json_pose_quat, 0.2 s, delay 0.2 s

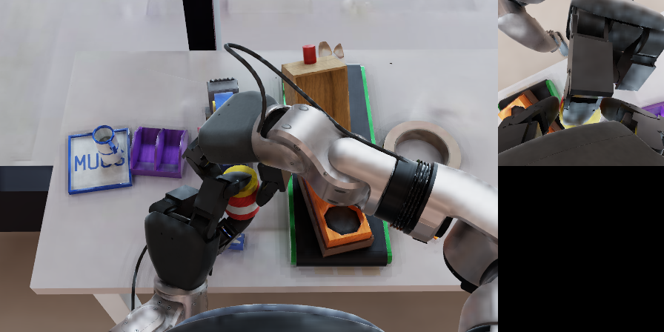R 286 28 133, -19 -3 -98, 38 92 -10, 44, tips -13 50 128, -14 102 126, -47 34 57. L 279 22 126, 62 -78 -9, 20 5 98, 51, tips 29 47 121, 32 107 127, 51 33 44. Camera -14 10 694, 51 1 -86, 3 -100 0
{"right": {"position": [0.286, 0.028, 0.133], "rotation": [0.090, -0.201, -0.975, 0.034], "gripper": 0.044, "thumb": [-0.013, 0.050, 0.128], "index": [-0.014, 0.102, 0.126], "middle": [-0.047, 0.034, 0.057]}, "left": {"position": [0.279, 0.022, 0.126], "rotation": [0.655, 0.671, 0.308, 0.160], "gripper": 0.051, "thumb": [0.029, 0.047, 0.121], "index": [0.032, 0.107, 0.127], "middle": [0.051, 0.033, 0.044]}}

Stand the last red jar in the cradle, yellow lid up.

{"right": {"position": [0.286, 0.030, 0.134], "rotation": [0.088, -0.198, -0.976, 0.029], "gripper": 0.000}, "left": {"position": [0.279, 0.021, 0.127], "rotation": [0.656, 0.670, 0.308, 0.161], "gripper": 0.074, "thumb": [0.031, 0.039, 0.121], "index": [0.033, 0.114, 0.127]}}
